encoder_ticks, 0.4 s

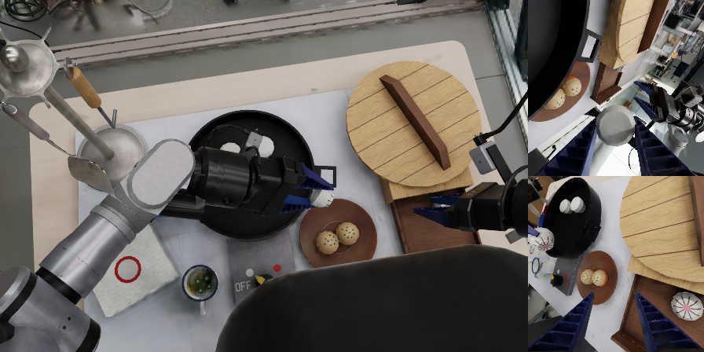R joints 14 -45 -9 -103 -88 68 -116, 265 -286 155, 36 60 -71, 31 -80 -52, 55. L joints -42 26 -47 -70 -73 -56 -117, 309 -103 174, -13 -87 -47, 36 -49 80, 45. Camera 140 26 967, 26 -4 -96, -16 -99 0
2207,1532,1943,871,1042,2821,726,55,1575,2344,1508,1252,1220,1416,712,45

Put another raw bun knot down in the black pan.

2186,1471,2001,802,1234,2811,831,56,1511,2365,1467,1226,1134,1412,761,0
